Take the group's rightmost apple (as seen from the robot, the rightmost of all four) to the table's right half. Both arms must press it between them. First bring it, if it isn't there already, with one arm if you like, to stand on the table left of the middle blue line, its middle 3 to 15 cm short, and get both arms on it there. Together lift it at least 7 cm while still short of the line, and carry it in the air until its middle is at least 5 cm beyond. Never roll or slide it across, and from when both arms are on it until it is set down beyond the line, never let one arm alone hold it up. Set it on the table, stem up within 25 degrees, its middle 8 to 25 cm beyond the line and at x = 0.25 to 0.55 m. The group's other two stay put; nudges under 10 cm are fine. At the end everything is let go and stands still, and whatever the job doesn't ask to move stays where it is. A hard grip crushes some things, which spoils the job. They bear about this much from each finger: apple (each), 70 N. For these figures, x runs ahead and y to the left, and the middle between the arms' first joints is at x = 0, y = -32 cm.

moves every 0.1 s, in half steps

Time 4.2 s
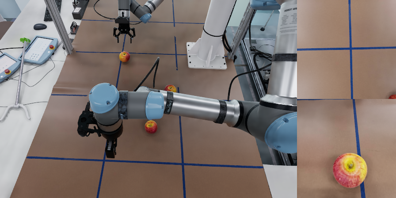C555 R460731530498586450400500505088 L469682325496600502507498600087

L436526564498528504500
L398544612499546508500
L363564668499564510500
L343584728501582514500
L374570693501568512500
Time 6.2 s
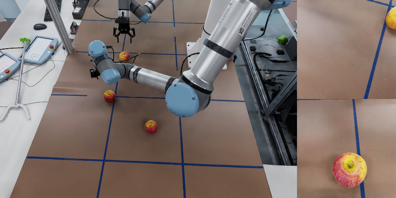C555 R460731530498586450400500505088 L439722449492594533596498528087

L560542691519542506500
L583546721523548506500
L596542726525548506500
L601538717524546504500
L589530678520538504500
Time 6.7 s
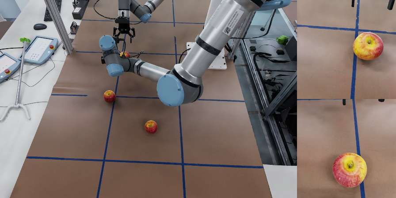C555 R460731530498586450400500505088 L451729482499589545600499504087

L564520623514526503500
L541512574510516501500
L522506540506508501500
L510504521
L505502512
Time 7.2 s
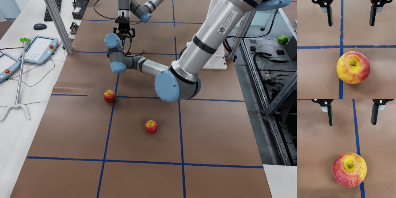C555 R460731530498586450400500505088 L458731493502587550600500495087

L503500506
hold
hold
hold
hold
R500508496500500500460 L500510504500500500460
